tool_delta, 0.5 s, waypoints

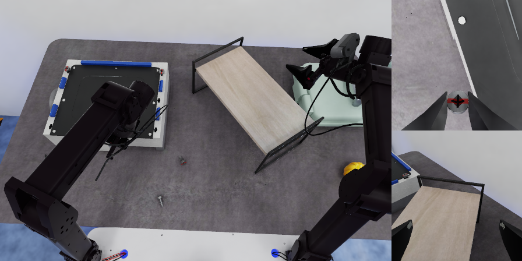R 298 554 513, -70 35 62, 67 3 74, 88. L -206 686 326, -29 95 13, 33 -3 94, 20. Camera 861, 1 89 45, 100 -1 0

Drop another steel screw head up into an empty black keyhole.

R500500500500500500500 L714479543523561475480
